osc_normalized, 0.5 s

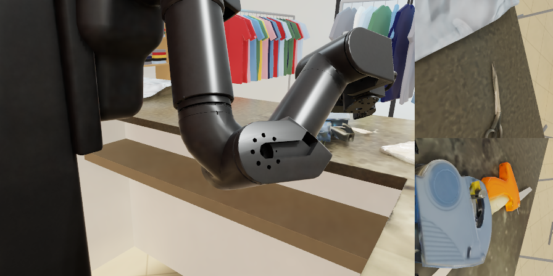R 425 -323 363, 72 48 -50, 55 -84 0, 105. L 267 446 476, 76 -29 -59, -37 -93 -2, 105. Camera -406 -595 554, 74 60 -30, 63 -78 0

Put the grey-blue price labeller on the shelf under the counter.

[0.113, 0.075, -0.183, 0.000, 0.000, 0.000, -1.00, 0.000, 0.000, 0.000, 0.000, 0.000, 0.000, -1.00]
